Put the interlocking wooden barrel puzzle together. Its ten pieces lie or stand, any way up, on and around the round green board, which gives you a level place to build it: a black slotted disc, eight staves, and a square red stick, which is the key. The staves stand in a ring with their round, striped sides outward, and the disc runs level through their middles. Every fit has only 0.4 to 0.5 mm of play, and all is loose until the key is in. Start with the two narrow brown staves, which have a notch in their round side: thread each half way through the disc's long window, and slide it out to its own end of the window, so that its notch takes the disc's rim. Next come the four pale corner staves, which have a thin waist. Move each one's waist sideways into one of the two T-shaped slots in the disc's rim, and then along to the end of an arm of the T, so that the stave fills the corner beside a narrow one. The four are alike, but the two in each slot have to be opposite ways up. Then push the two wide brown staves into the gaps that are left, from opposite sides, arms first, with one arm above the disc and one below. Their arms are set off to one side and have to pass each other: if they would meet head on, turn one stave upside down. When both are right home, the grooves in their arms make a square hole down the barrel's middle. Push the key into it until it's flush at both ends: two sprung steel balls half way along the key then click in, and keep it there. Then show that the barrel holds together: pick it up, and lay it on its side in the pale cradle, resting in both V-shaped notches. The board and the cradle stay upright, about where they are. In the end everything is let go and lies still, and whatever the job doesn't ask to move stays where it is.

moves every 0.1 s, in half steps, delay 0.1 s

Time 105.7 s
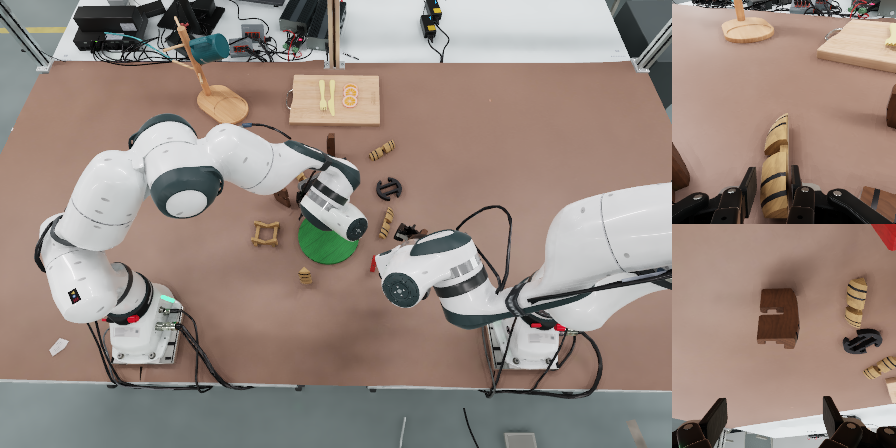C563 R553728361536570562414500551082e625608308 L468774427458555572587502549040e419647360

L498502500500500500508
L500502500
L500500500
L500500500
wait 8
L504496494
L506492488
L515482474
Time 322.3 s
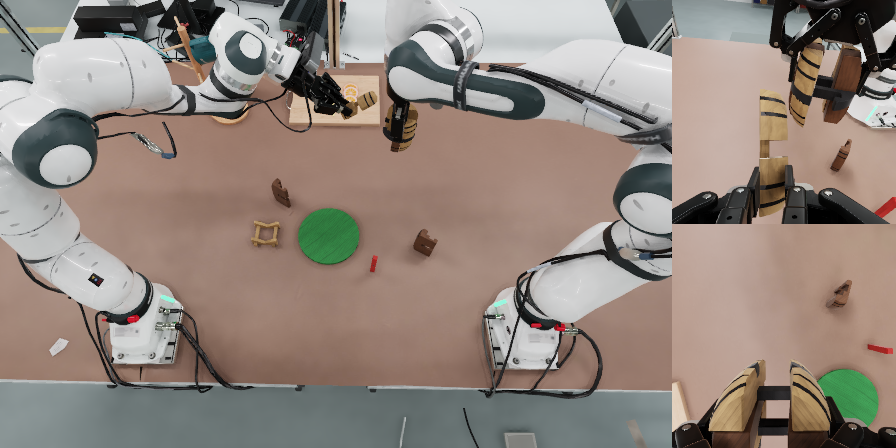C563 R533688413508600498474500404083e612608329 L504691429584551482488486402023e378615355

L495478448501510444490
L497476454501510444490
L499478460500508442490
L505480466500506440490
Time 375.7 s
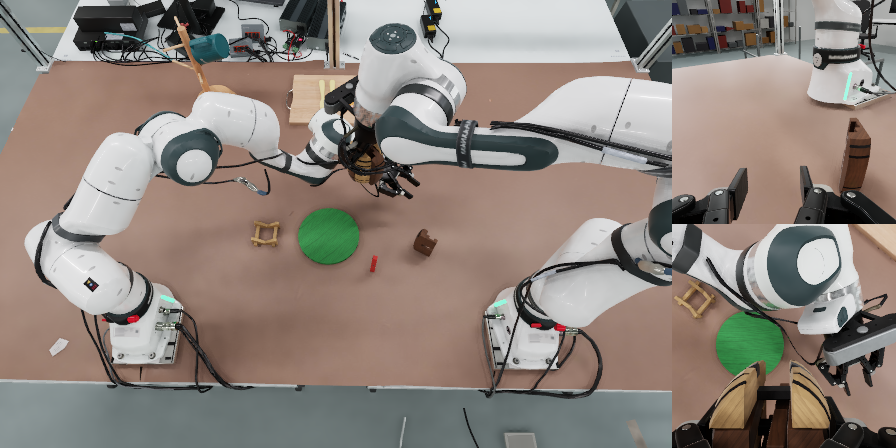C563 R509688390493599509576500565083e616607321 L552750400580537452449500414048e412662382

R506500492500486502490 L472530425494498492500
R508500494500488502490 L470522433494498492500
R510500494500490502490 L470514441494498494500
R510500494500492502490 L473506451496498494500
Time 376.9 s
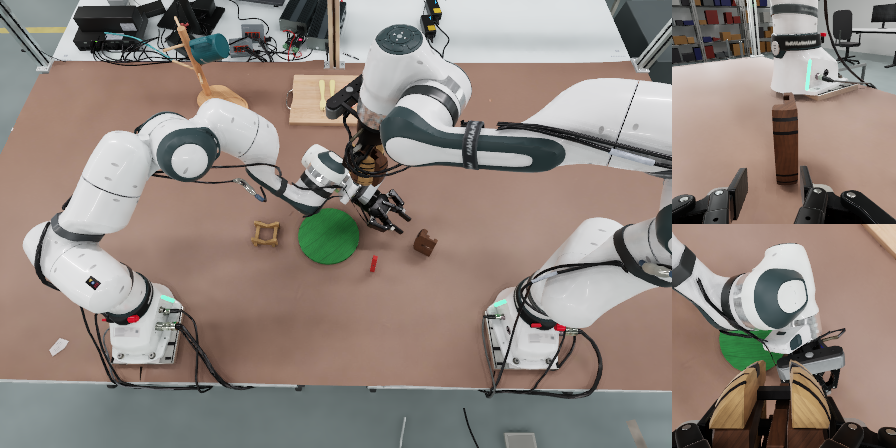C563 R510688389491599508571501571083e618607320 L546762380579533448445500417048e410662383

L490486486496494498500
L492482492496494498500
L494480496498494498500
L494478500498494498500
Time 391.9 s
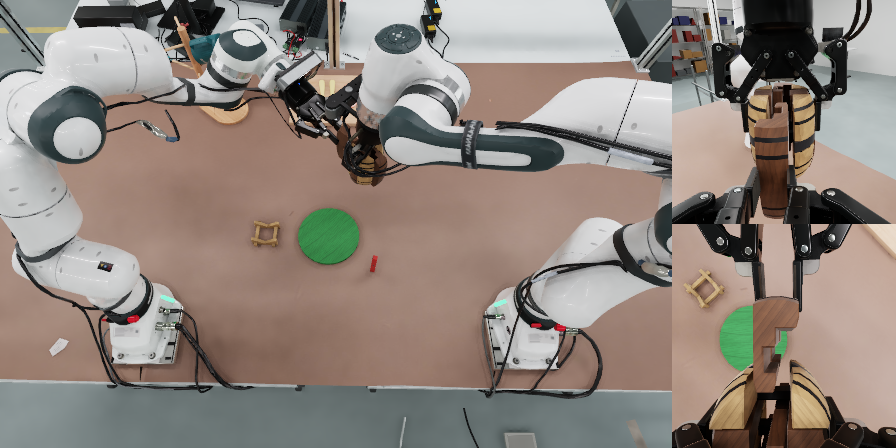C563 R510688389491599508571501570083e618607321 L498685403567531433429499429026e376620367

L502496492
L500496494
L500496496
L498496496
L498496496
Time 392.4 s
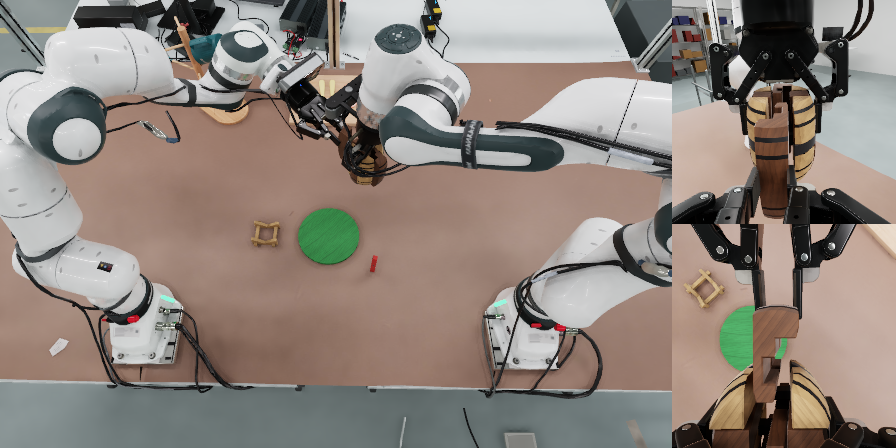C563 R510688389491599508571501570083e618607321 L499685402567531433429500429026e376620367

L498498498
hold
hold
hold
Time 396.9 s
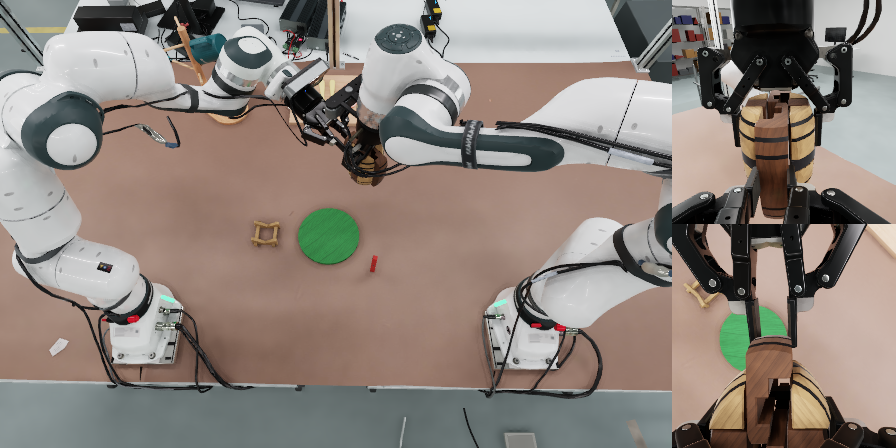C563 R510688389492599508571501570083e618607321 L502684397568531434430499428026e376619364

L504500492
L502500494
L502500494
L502500494
L502500494
L502500496
hold
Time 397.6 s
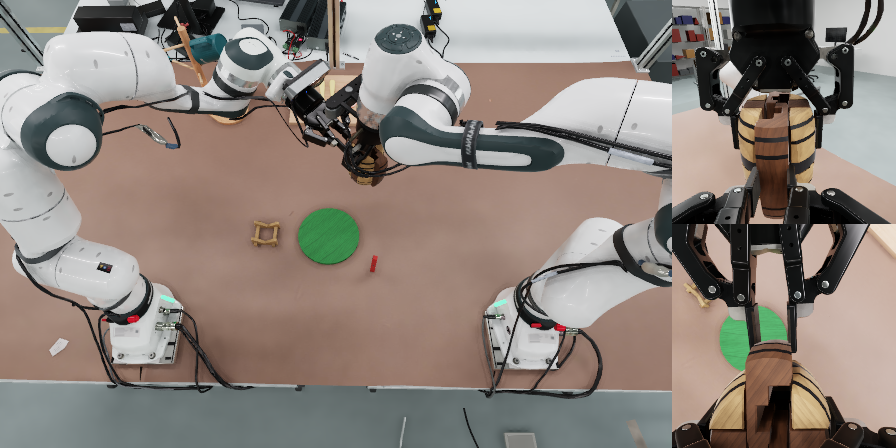C563 R510688389492599508571501570083e618607321 L503685397568531434431499428026e376618364

hold
hold
hold
hold
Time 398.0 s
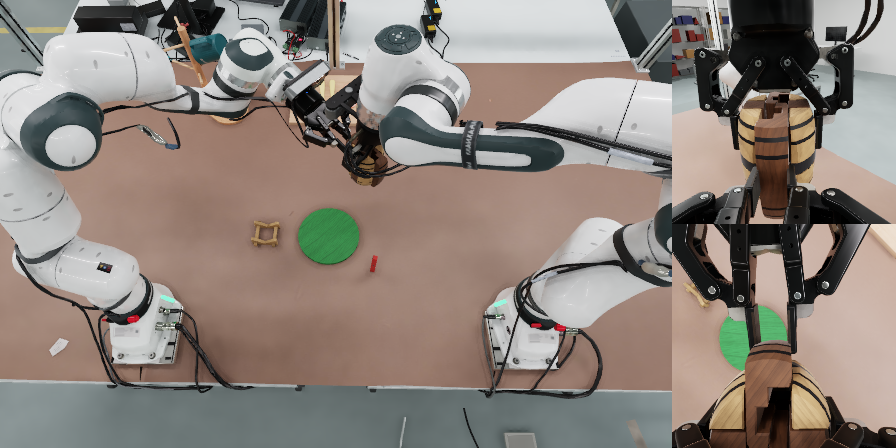C563 R510688389492599508571500571083e618607321 L503685397568531434431500428026e376618364

hold
hold
L498498500498500502490
L498500500498500502522
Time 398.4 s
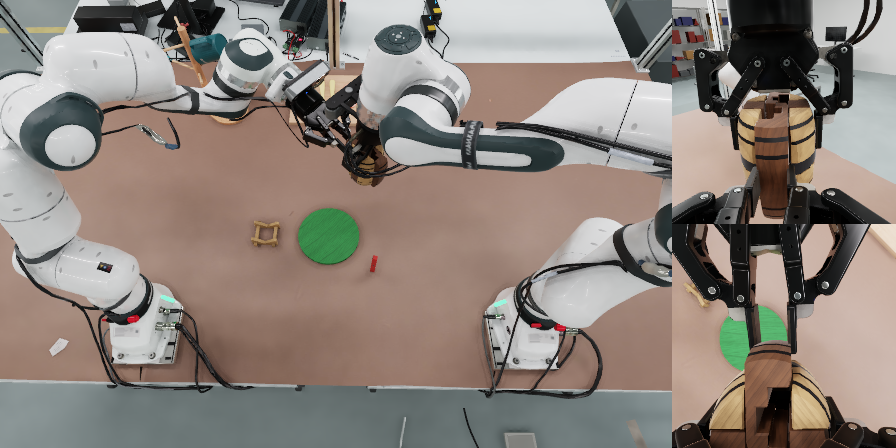C563 R510688389492599508571500571083e618607321 L503684396568531434430500428026e376618364

L498500500498500502522
L498500500498500502522
L498500502498500502514
L494502506
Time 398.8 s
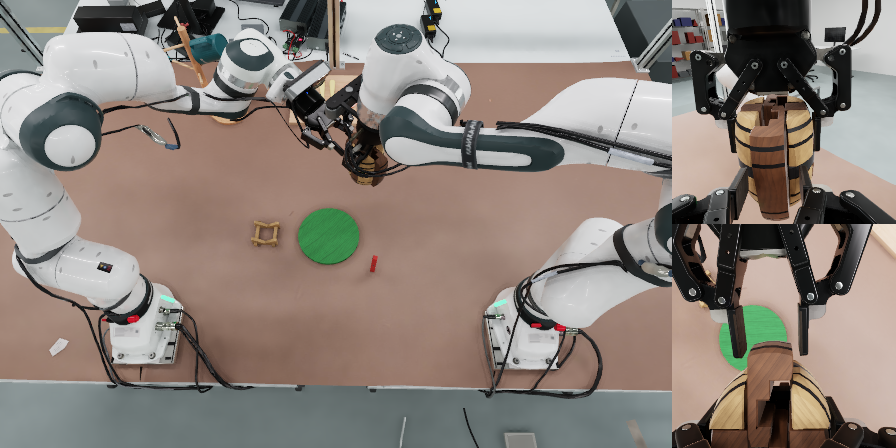C563 R510688389492599508571500570083e618607321 L503684396568530434430500428047e376618364

L494502508
L492500510
L490500510
L484498514
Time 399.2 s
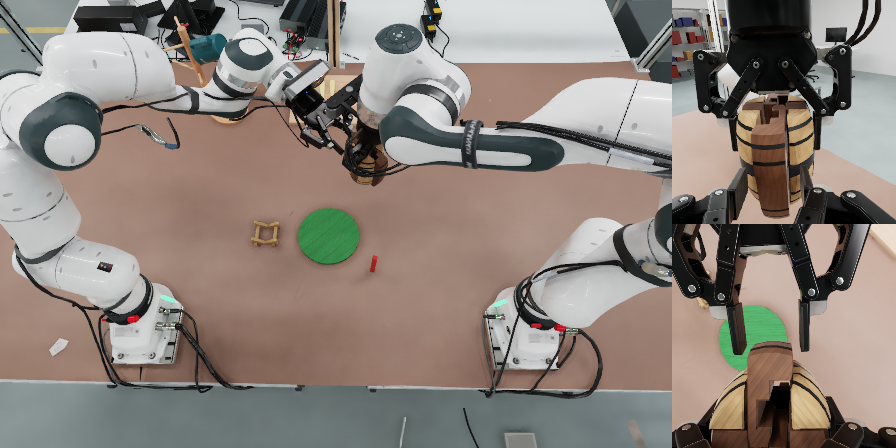C563 R510688389491599508571501570083e618607321 L503684397569530434431500428048e376618364

L478496519
L473492525
L469490529
L461488537
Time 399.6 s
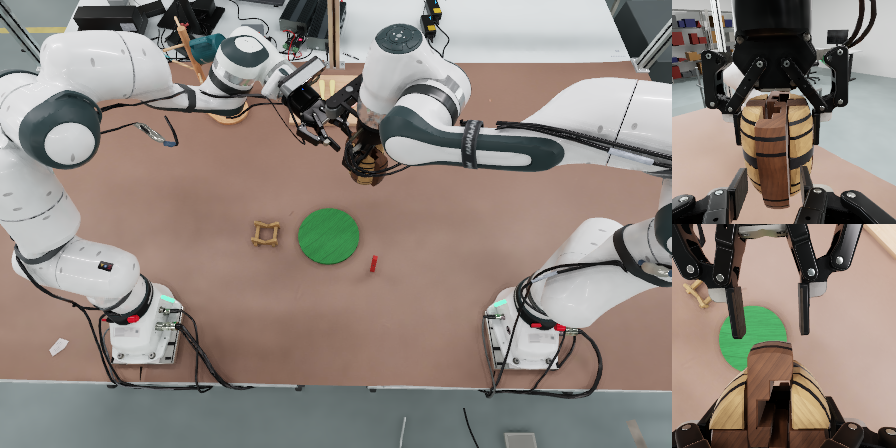C563 R510688389491599508571501570083e618607321 L500684399569529434431500427048e375618364

L455486543
L445484551
L437486558504504504500
L437488556504506506500
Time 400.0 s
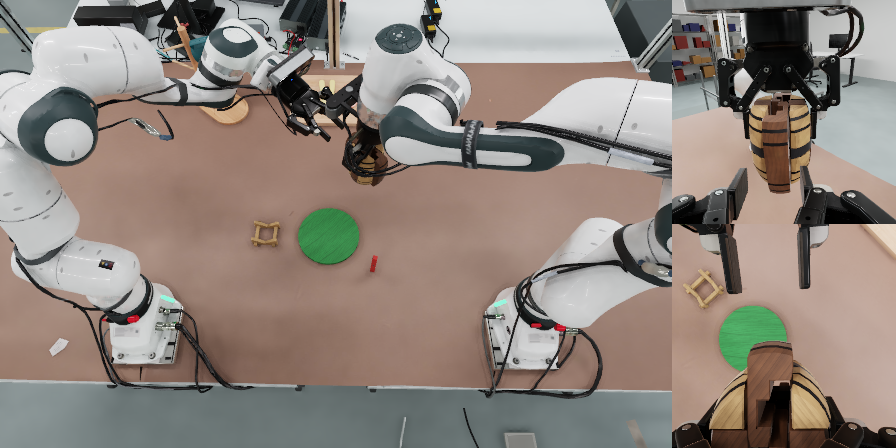C563 R510688389491599508571501570083e618607321 L494681405570528435432500427048e373618365

L443490553504506506500
L461498537504506506500
L477504525504506506500
L488534510504510508500
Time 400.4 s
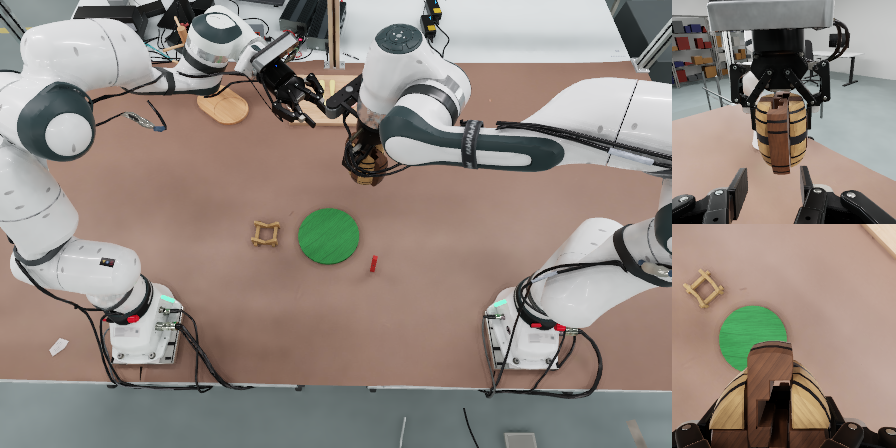C563 R510688389491599508571501570083e618607321 L486678413571528435432501426048e371618366

L492562502504516508500
R496510498500502500490 L494588502504520506500
R492518498500504500490 L496606502504524504500
R490526498500506500490 L500612504504526502500
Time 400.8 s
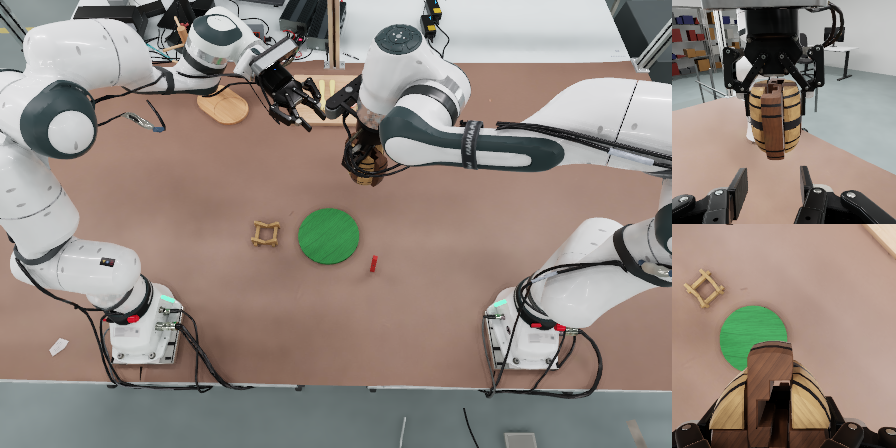C563 R510688389491599508571501571083e618607321 L484684412567531433430499429048e371620368

R484546496500512500490 L502614506504526502500
R478564495500518500490 L502614508506526500500
R474574493500520498490 L502608508506526500500
R472584493500520498490 L500610506506526500460
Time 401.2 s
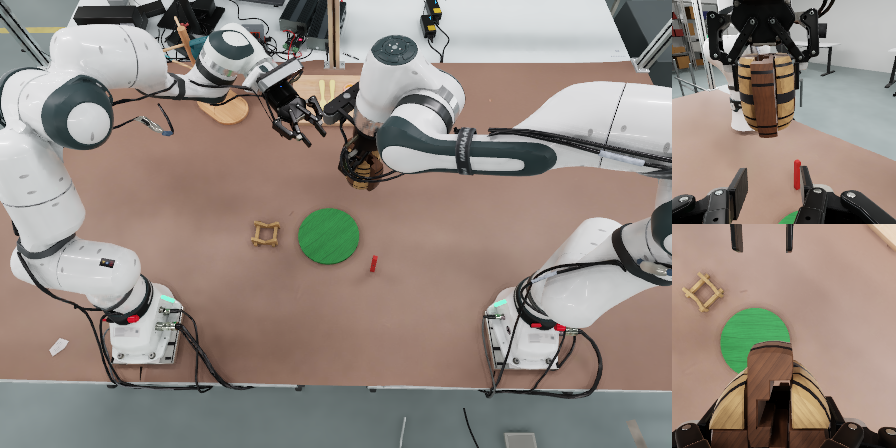C563 R508693388491599508574501567083e616607321 L483699412561532427424499435048e373626376

R470586495502520498490 L500612506506528502460
R472582497502520498490 L498610506508526502460
R474582497502522496490 L500612506508528500474
R474584497502522496490 L498614506508528500490
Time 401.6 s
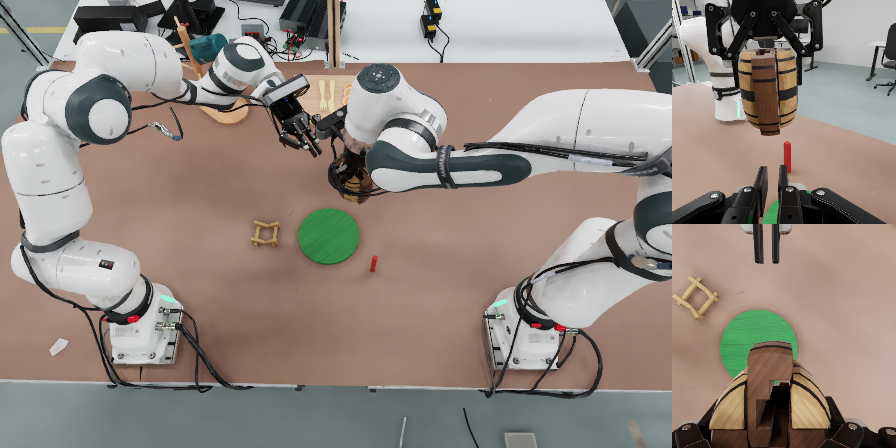C563 R503705387491599508580502560083e611608325 L482712411554533423418499442010e377633384

R474580499502522498490 L498612506506526500500
R472582497502522498490 L498616506506526502500
R472584497502522498490 L496618504506528502500
R474582497502522498490 L496616504506528500500
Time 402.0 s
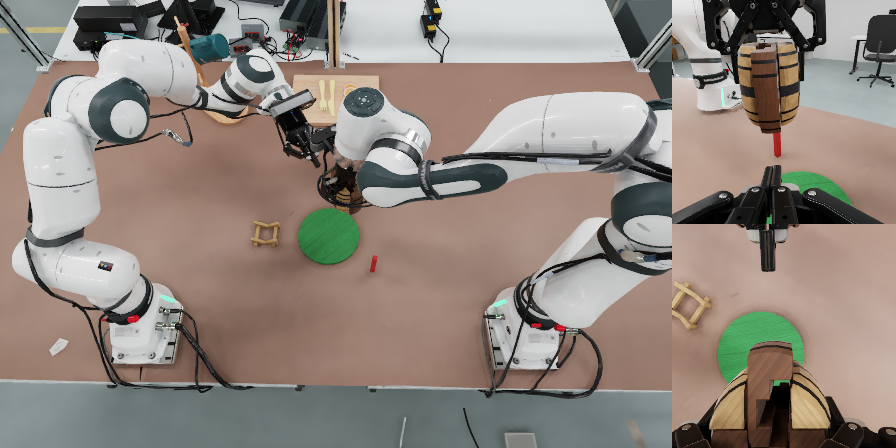C563 R499719385493599509586501551083e604609329 L481727411546534418413499451004e381643391

R474584497500522498490 L496618504506528500496
R474584495500522498490 L496622504506528500514
R474580497500520496490 L496620504506526502500
R472582497502520496490 L496622504506526502500
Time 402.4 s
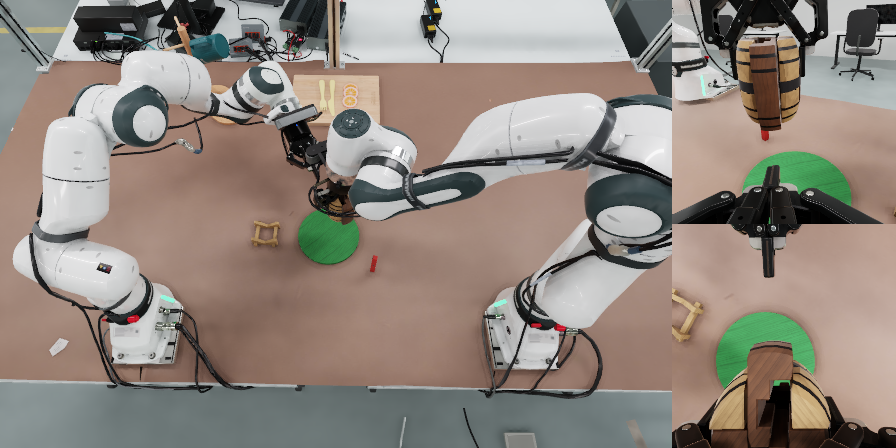C563 R495729384494599510590501543083e598612333 L481739410539535415409499458008e384652395

R468584497502522498490 L494624502506528500490e543620531
R466578499502522498490 L494618502506528500486e541620525
R464578499500520498490 L496598504504524500487
R466574503500520498490 L500578504504518500500
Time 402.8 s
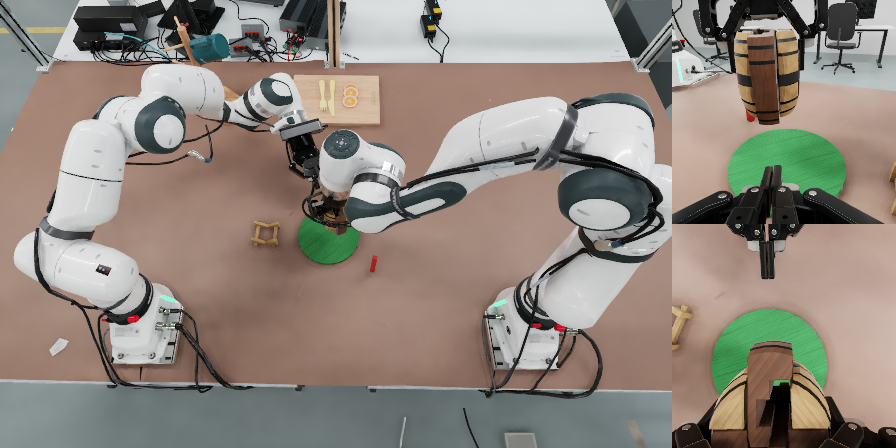C563 R492741382495599510594501534083e590615337 L480753410531536412406499467004e388664399

R470568505500518498490 L498562504504516500500
R476560509502514498490 L498550502506514500500
R484550510502510498490 L496544500506514500496
R488540510502508498490 L496540498506512500514
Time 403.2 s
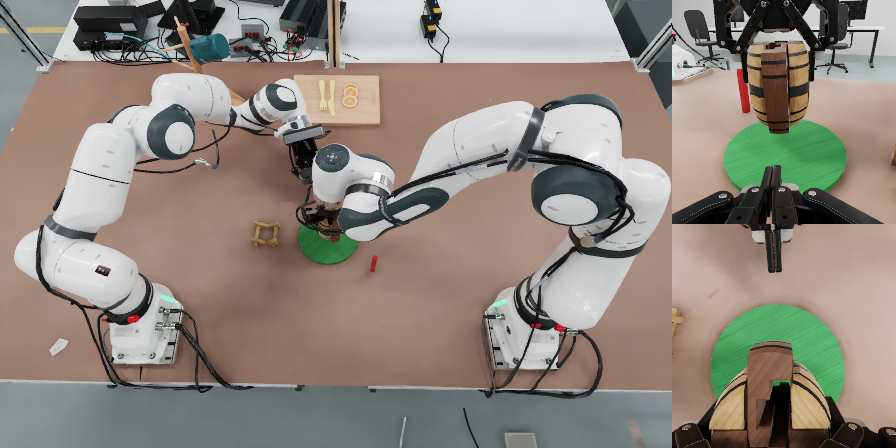C563 R488751381496599510596501528083e584619341 L480759411528535411405499470004e390671400

R492524510502506498490 L494538498506512500500
R494520510 L494536496504512500500
R496518510 L494534496504512502490
R496520510 L494534496504510502486
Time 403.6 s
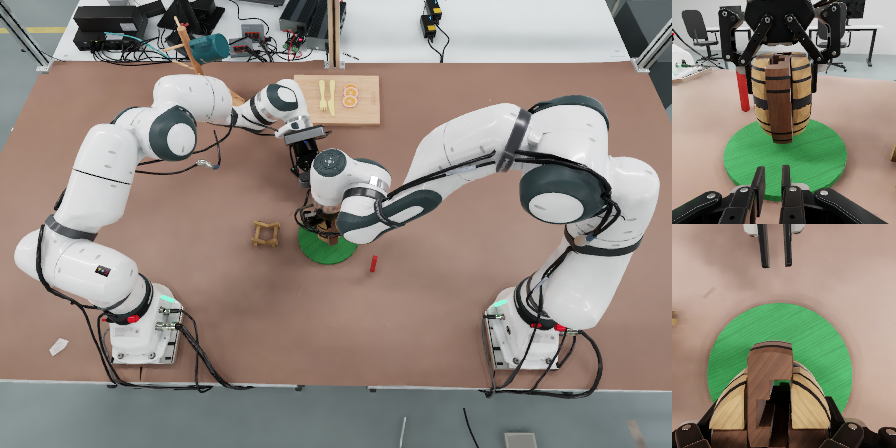C563 R487755381496600509596501526083e581621343 L480759411527535410404500471017e391673400

R498522508 L494534496506510502487
R498524508 L498530496504508500500
R498524508 L498520498502506500500
R498518508 L498510500
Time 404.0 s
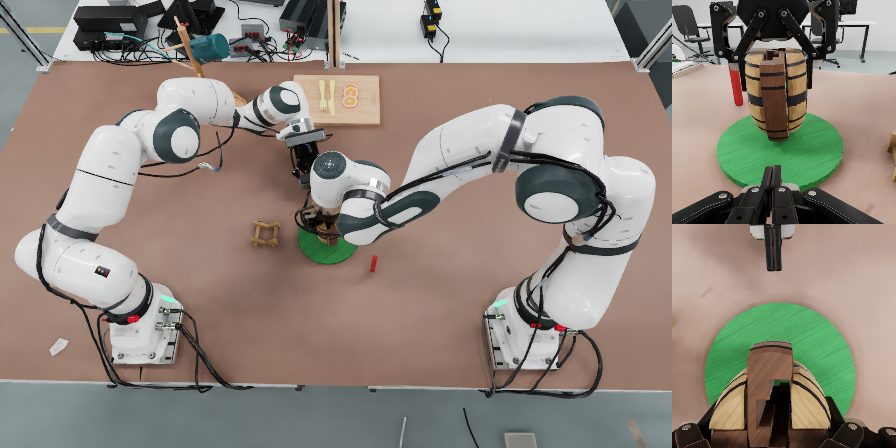C563 R487758381496599509596501526083e580622343 L480763410524537410403499474004e392675400

R498512508 L498502504
R498508510 L496498504
R498504510 L496496502
R498504508 L498496500
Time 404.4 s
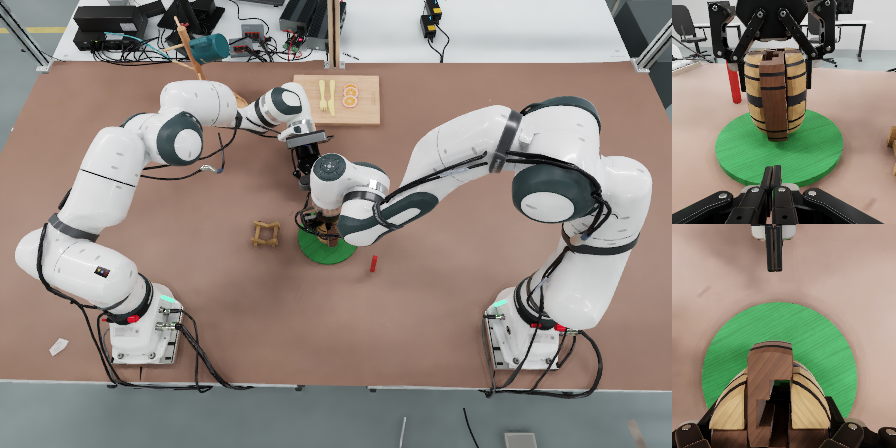C563 R487759382497599510597501526083e579623344 L480764411523537410403500475004e393677400

R500504504 L498496498
L498496498
L498498498
L498498498
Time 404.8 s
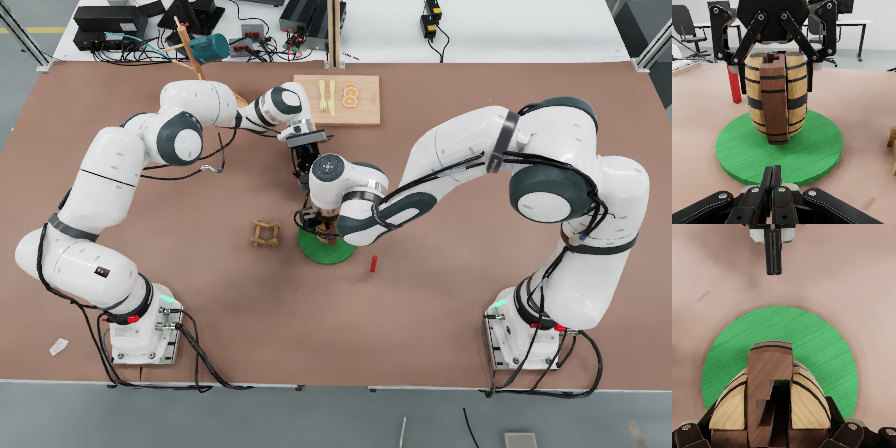C563 R487760382497599511597500525083e578623344 L480764411523537410403500475004e393677400

L498498498
L498498498
L498498498
L498496498
L498496498
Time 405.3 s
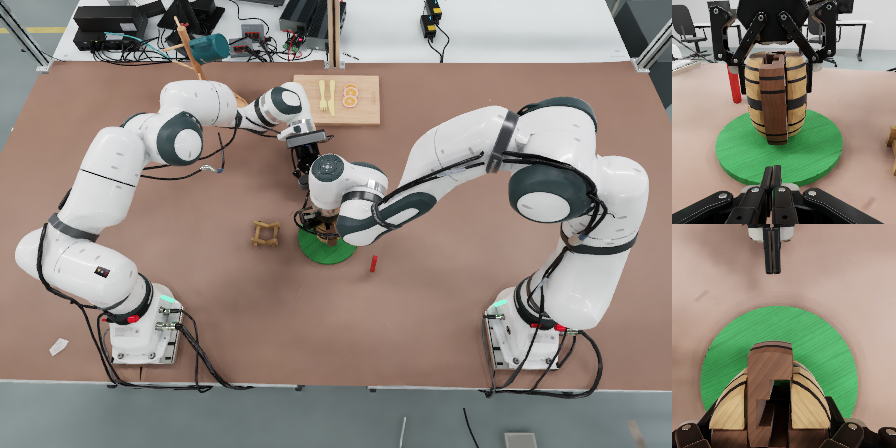C563 R487760382497599510597500525083e578623344 L480764411523537410403500475004e393677400

L498498498
R502500500
R500502500
R500506500
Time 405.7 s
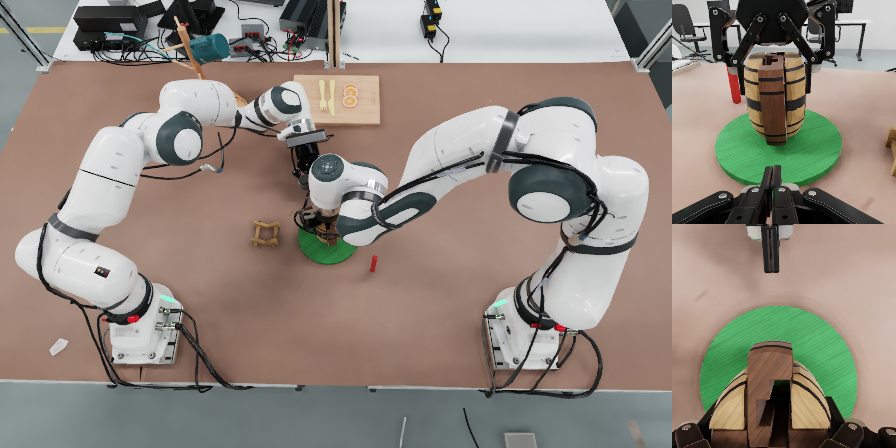C563 R487760382497599510597500525083e578623344 L479763411523537410403500475004e393677400

R500508500
R500512500
R500514500
R500516500
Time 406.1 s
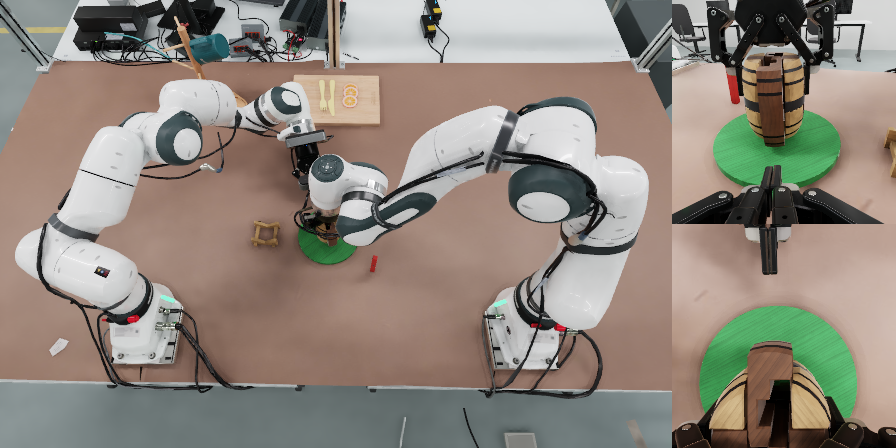C563 R487760382498599511597500525083e578623344 L479763410522537410403499476004e393677400

R500514500
R498514500
R496512500
R496510500
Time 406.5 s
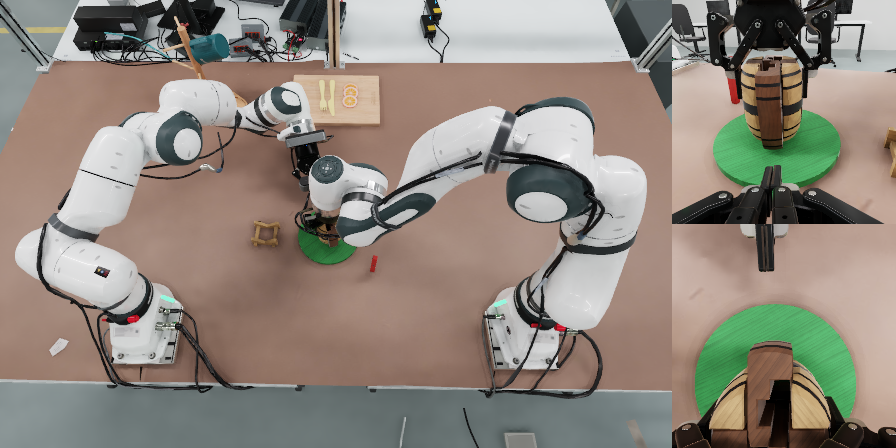C563 R488761382498599510597499525083e578624345 L479763410522537410403499476004e393677400

R494510500
R494510500
R494508500500500502514
R494508500500500502506
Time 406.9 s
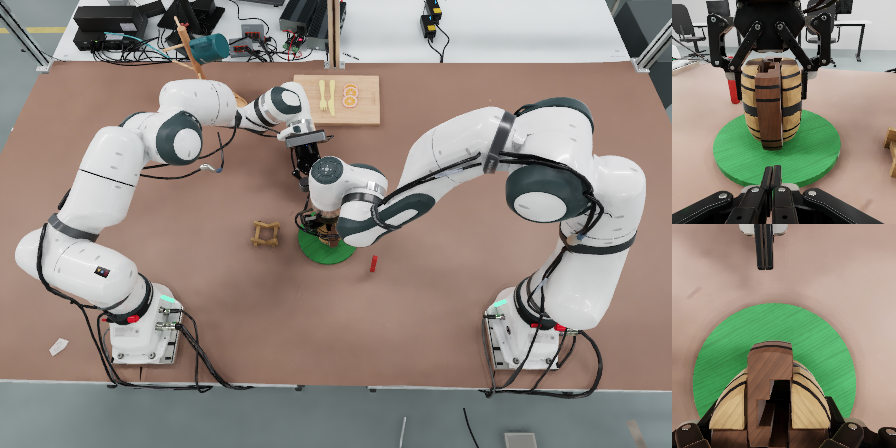C563 R488762382499599510597499525083e578624345 L479763410522537410403499476004e393677400

R494506502500500502506
R494504502
R500508500
R502510498
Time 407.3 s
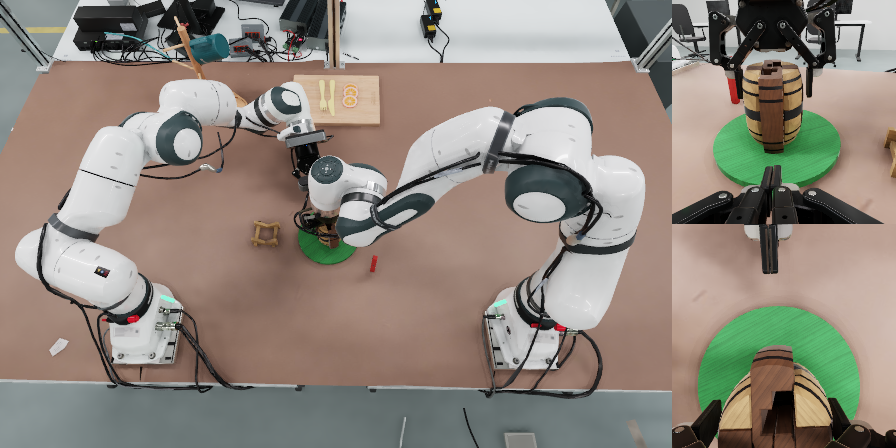C563 R487761383498599511597500525089e577624345 L479764410522537410403499476004e393677400

R502510496
R502510496
R502506498
R502504498
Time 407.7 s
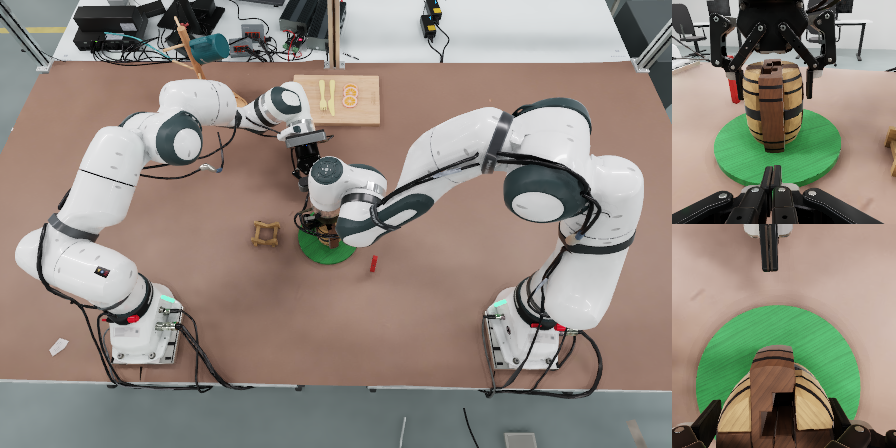C563 R487762383498599511597500525089e577624345 L479764411523537410403499475004e393677400

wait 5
R502496500
R502494500
R502488500
R502482500
R502472500
R502462500
R502440498
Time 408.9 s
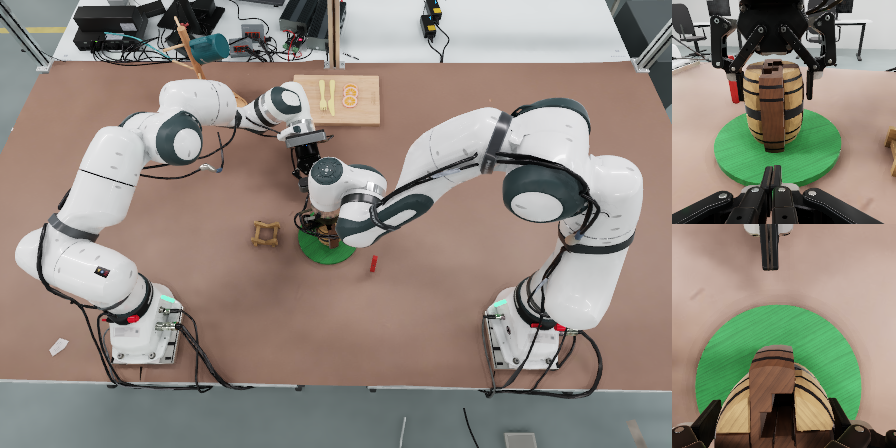C563 R487762383497599511597500525089e577624345 L479764411523537410403499475004e393677400

R504422498
R506404496
R508394492
R510398488
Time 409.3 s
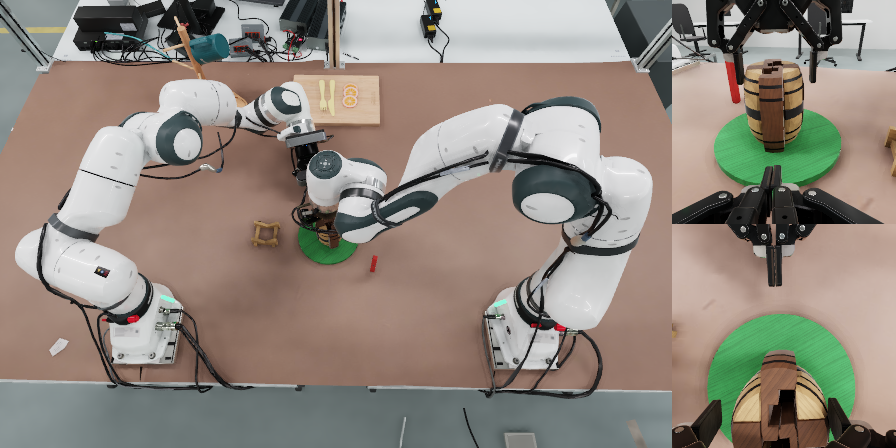C563 R486753384497599513597500524089e581621343 L479764411523537410403499475004e393677400

R514406486496498500500
R517428480504498502500 L502498496
R519446473510498504500 L504498492
R527464459522498505500 L506498482
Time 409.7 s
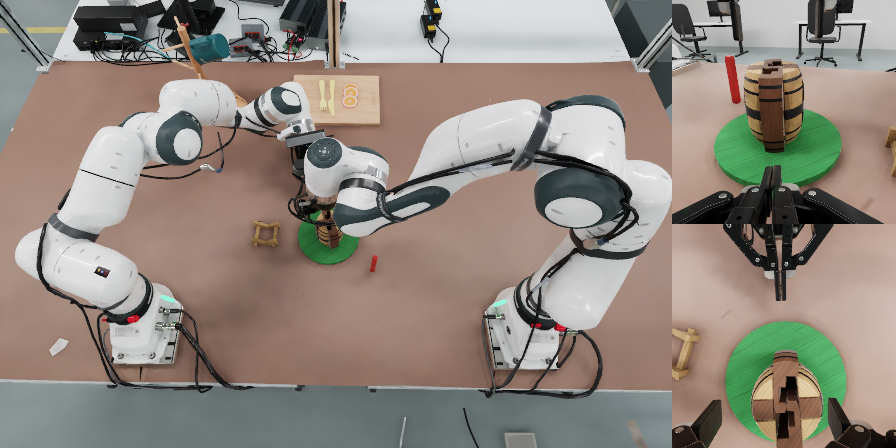C563 R484742384496599515597501524089e585618339 L479764411523537410403500475004e393676400

R535472449534498507500 L509498474
R540480433540498509500 L511496464
R546484425542498511500 L511494460
R550490425542498511460 L511494458
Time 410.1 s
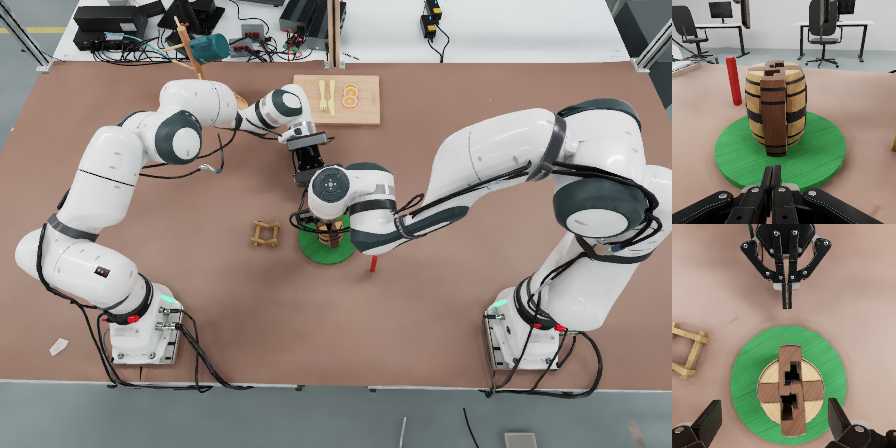C563 R485740378492594533597500525089e588615334 L481764408523536410403500475004e393675400

R550496427542498513460 L509494456
R550510429542500513460 L509494456
R550520431544500511460 L509494456502500502496
R548534437544502509460 L509496458502500502514
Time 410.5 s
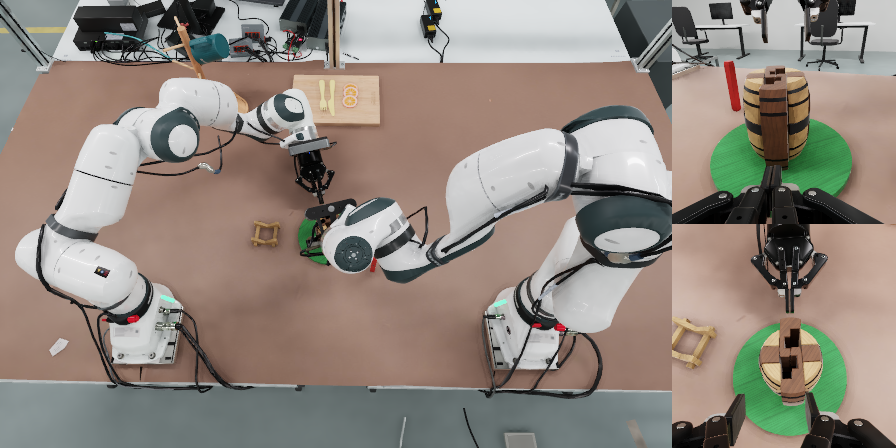C563 R489742366485583553596501526051e591613328 L482763403524536410403500475004e393671399

R540544441544502509460 L509496460
R529538461532502505470 L505496470
R521554471530502505486 L505496476502500500490
R518564482532502505495 L503496480502500500486
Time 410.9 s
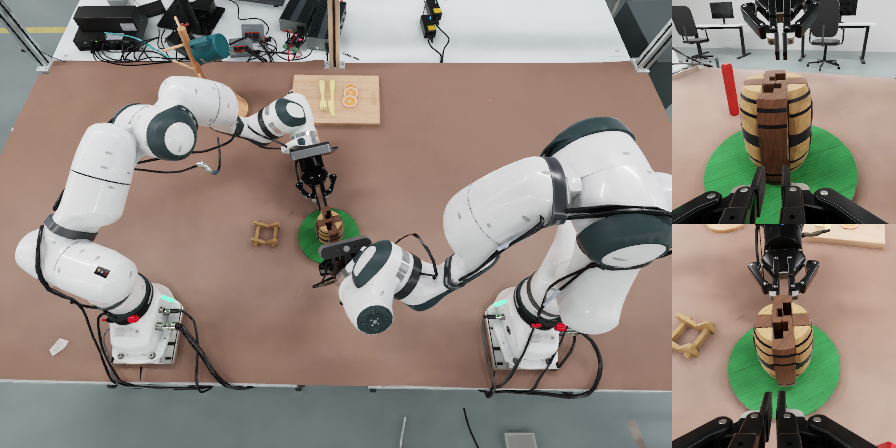C563 R494749355480569570596502526004e585616324 L484763398524536410403499474018e393668398

R514562488530502503500 L504496484502500500487
R510566492528502503500 L504496484
R500558500524500503500 L506496484
R494542508520502501496 L506496486
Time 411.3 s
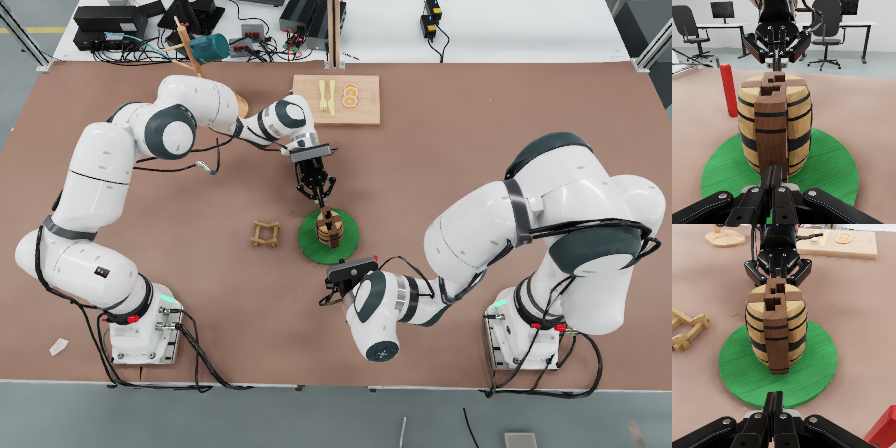C563 R496759353478558578596501527004e576621323 L484763397524536410404499474004e393666398

R491524522514502500514 L506496486
R487508532510502500500 L506498486
R487496536506502500500 L506498486
R493490532504502500490 L506498488
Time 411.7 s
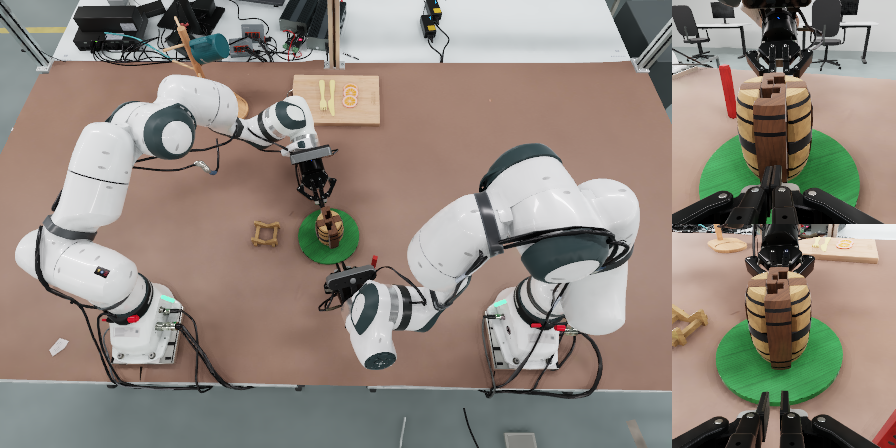C563 R495763354478555581596500527016e570625322 L484763396524536410404499474004e393666397

R499492528504502500486 L506496488
R501494524502500498487 L506496486
R503496522 L508496484
R503496520 L508496482
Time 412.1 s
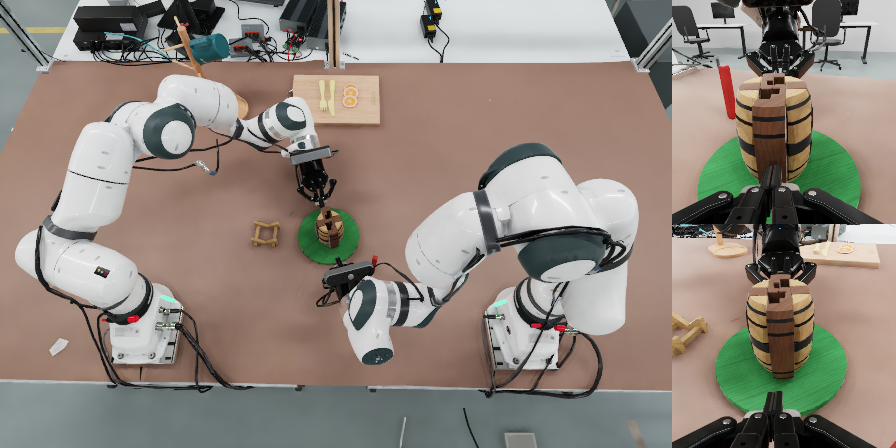C563 R494763357477553582596501527004e569626323 L484763395524536410404499474004e393665397

R502498518 L508496482
R504498514 L508496482
R504498512 L507498480
R504498512 L507498480
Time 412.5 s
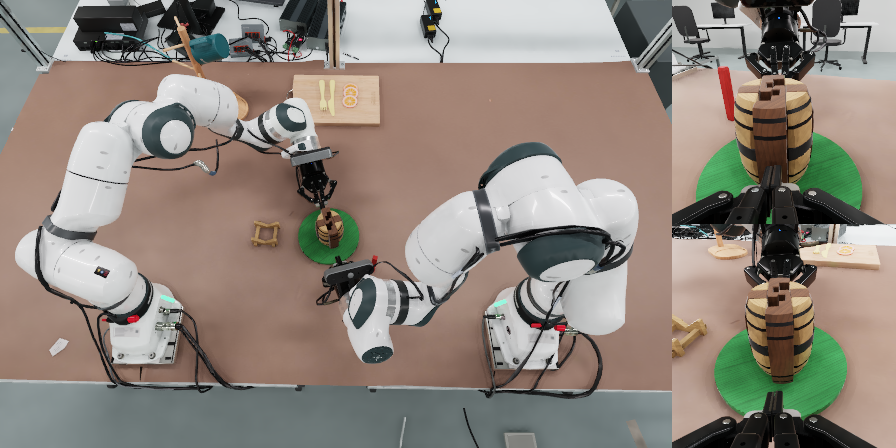C563 R494763358477553582596501527004e569626323 L484763394524536410404499473004e393665397

R504498512 L508498482
R502498510 L508498484
R502498506 L506498488
L506498490
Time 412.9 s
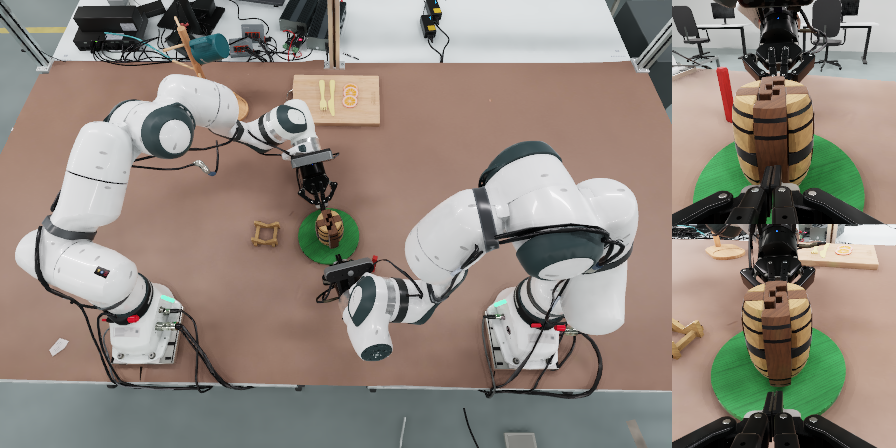C563 R494763359478553582597501526004e569626324 L485763392524536410404499474004e393664397

R500496498 L506496492
R500496496 L506496492
R500496498 L504498492
R502496500 L504498494
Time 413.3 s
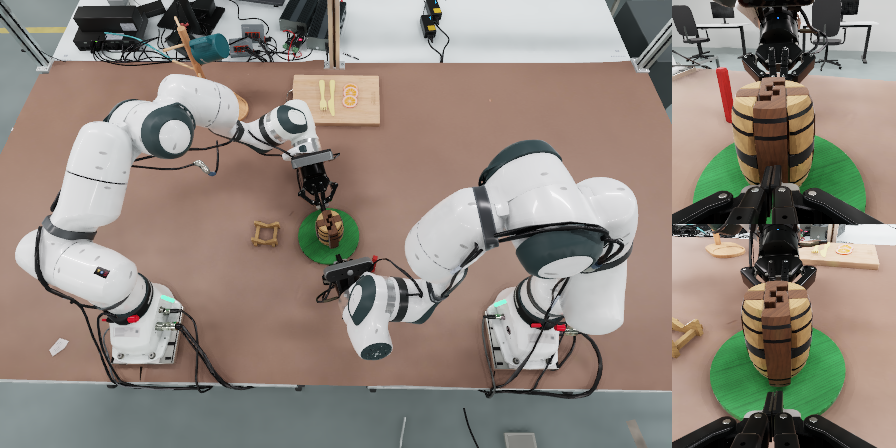C563 R494763359478554581596500526004e569625324 L485763392524537410404500474004e393664396

R502496502
R502496502
R502496502
R502496500
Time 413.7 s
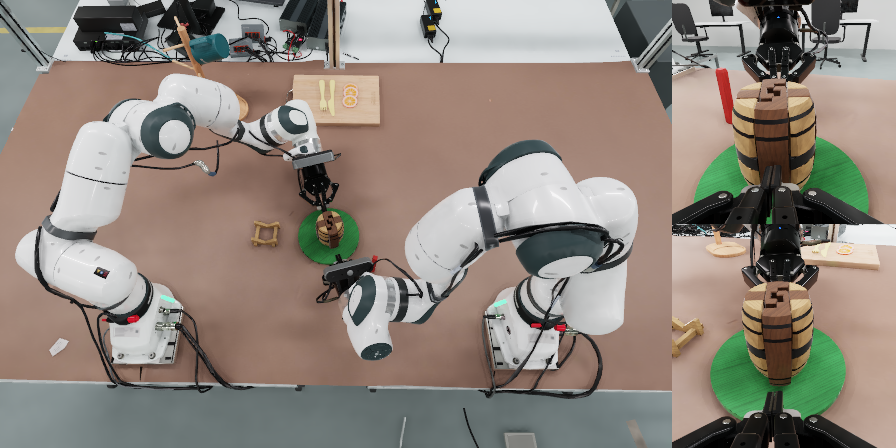C563 R494762359478554581596500526004e569625324 L486763391524537410403500474004e393663396

R502496500
R502496500
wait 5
R502500506
R500500512
R499502524
R495502534
R491502538
R489504540500496500496
